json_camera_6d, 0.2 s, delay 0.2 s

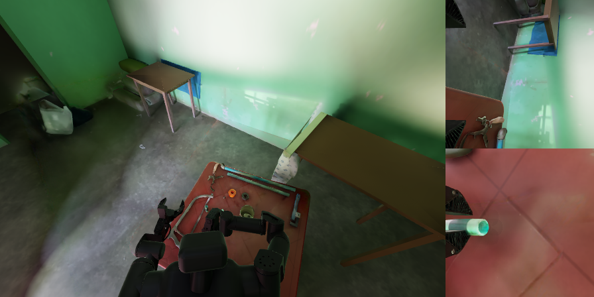R -97 602 1095, -19 87 45, 89 34 -29, 20. L -310 323 1135, 12 -53 84, 99 10 -7, 108. Camera 1262, 2 -67 -75
{"right": {"position": [-0.097, 0.602, 1.095], "rotation": [0.408, -0.347, 0.844, 0.894, 0.340, -0.292], "gripper": 0.020}, "left": {"position": [-0.310, 0.323, 1.135], "rotation": [0.045, -0.840, -0.541, 0.992, 0.101, -0.073], "gripper": 0.108}}

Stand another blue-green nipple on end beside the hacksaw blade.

{"right": {"position": [-0.103, 0.564, 1.085], "rotation": [0.300, -0.606, 0.737, 0.952, 0.241, -0.189], "gripper": 0.000}, "left": {"position": [-0.310, 0.323, 1.135], "rotation": [0.045, -0.840, -0.541, 0.992, 0.101, -0.073], "gripper": 0.108}}
